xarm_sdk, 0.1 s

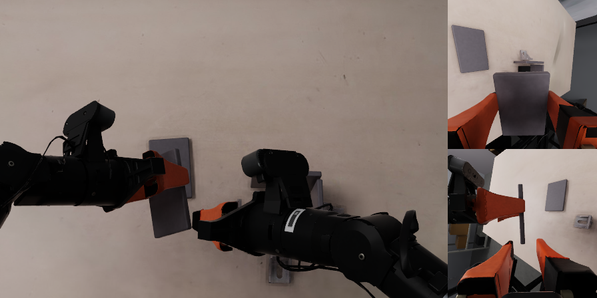R 232 16 221, 28 71 -65, 20 -71 -68, 35. L 294 89 184, 21 -69 -69, 1 -71 71, 69. Camera 60 5 899, 37 0 -93, -1 -100 0
right.set_servo_cartesian([232.4, 15.8, 221.2, -133.9, -19.8, -3.3])
right.set_gripper_position(294)
left.set_servo_cartesian([294.4, 88.9, 183.7, 134.3, -7.8, 9.1])
left.set_gripper_position(590)

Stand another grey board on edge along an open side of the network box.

right.set_servo_cartesian([234.1, 18.1, 225.7, -133.0, -20.1, -3.9])
right.set_gripper_position(301)
left.set_servo_cartesian([292.1, 87.1, 184.8, 133.8, -7.8, 8.9])
left.set_gripper_position(238)
